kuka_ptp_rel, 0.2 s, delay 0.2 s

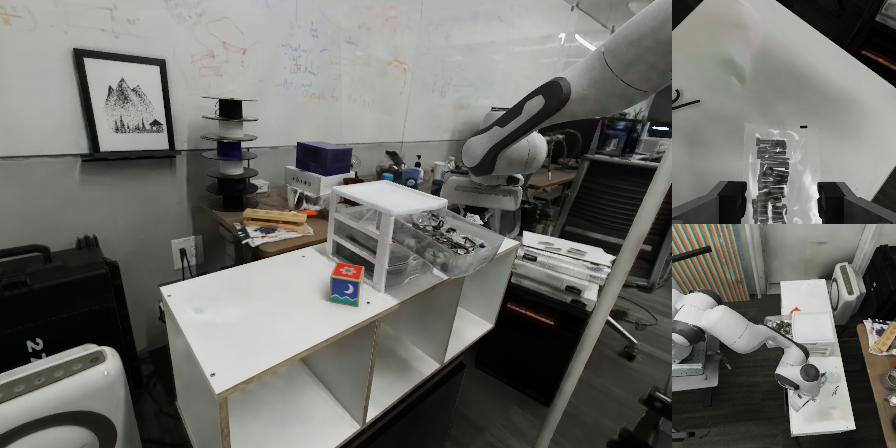R joints -18 51 -10 -81 6 139 68, 679 -325 382, 9 -11 -99, -77 -64 0, 40. Camera 268 534 668, 71 -61 -37, -63 -78 7

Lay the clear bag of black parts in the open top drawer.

PTP_REL {A1 0.20, A2 -2.30, A3 0.31, A4 -3.28, A5 -0.17, A6 1.52, A7 -1.24}
GRIP(36.0)
